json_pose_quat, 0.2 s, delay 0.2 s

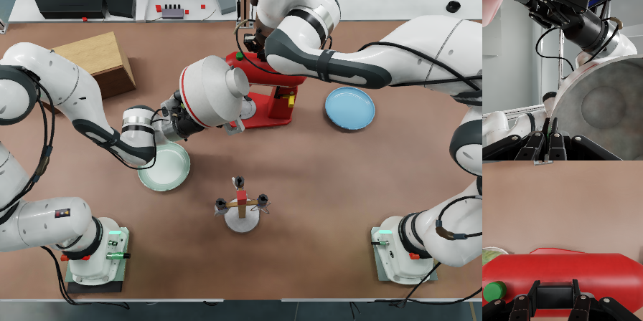R 515 -50 348, 28 2 -96, -6 -100 -4, 41. L 323 61 347, -2 -83 55, 2 55 83, 4. Camera -106 22 1058, 36 1 -93, 0 -100 -1
{"right": {"position": [0.515, -0.050, 0.348], "rotation": [0.014, -0.989, 0.035, -0.143], "gripper": 0.041}, "left": {"position": [0.323, 0.061, 0.347], "rotation": [0.881, 0.473, -0.002, -0.014], "gripper": 0.004}}

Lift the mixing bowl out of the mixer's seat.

{"right": {"position": [0.515, -0.037, 0.340], "rotation": [-0.018, -0.991, 0.028, -0.130], "gripper": 0.064}, "left": {"position": [0.328, 0.052, 0.348], "rotation": [0.912, 0.409, -0.013, -0.032], "gripper": 0.000}}
